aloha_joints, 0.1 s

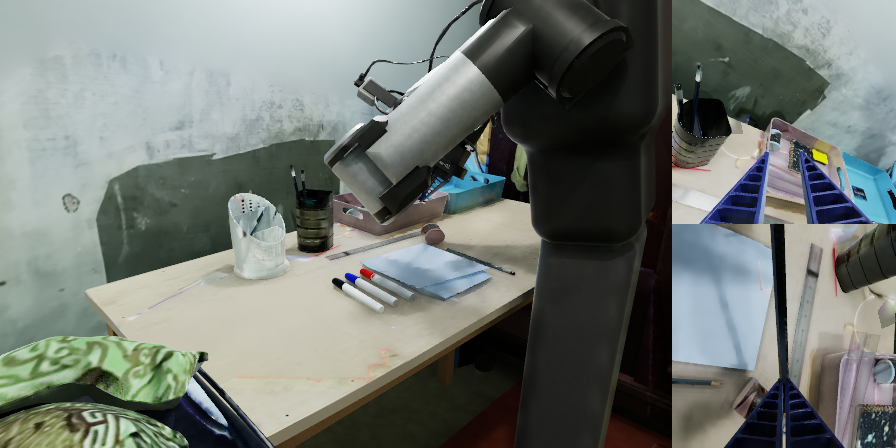R joints 87 -141 -72 -137 -42 38 -74, 336 -142 124, 35 37 -86, 93 -9 34, 5. L joints -47 31 -58 -136 -12 86 -8, 416 -42 273, 88 -35 -32, -13 -82 56, 30. Camera -187 873 435, 58 -75 -32, -80 -60 -1
[-0.819, 0.536, -1.008, -2.368, -0.204, 1.492, -0.141, 0.29, 1.517, -2.459, -1.256, -2.385, -0.725, 0.667, -1.299, 0.05]

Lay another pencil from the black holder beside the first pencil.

[-0.818, 0.536, -1.008, -2.368, -0.205, 1.492, -0.140, 0.29, 1.464, -2.489, -1.197, -2.398, -0.762, 0.697, -1.445, 0.00]
